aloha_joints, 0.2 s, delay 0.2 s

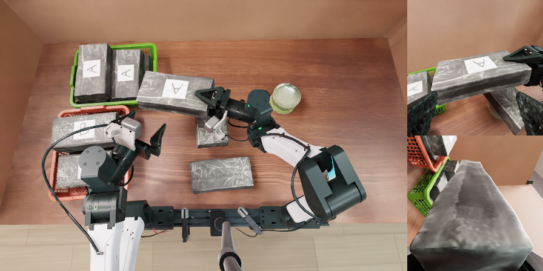R joints 27 96 45 49 -44 -90, 348 51 249, 34 94 -3, 4 2 100, 48. L joints 3 29 33 -16 28 7, 251 191 310, 89 -42 -18, -42 -91 1, 88. Camera 15 26 913, 31 2 -95, 0 -100 -2
[0.046, 0.509, 0.580, -0.288, 0.493, 0.115, 1.00, 0.469, 1.672, 0.788, 0.852, -0.766, -1.565, 0.55]

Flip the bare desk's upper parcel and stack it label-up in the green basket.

[0.046, 0.509, 0.579, -0.287, 0.493, 0.116, 1.00, 0.478, 1.699, 0.815, 0.887, -0.694, -1.574, 0.06]
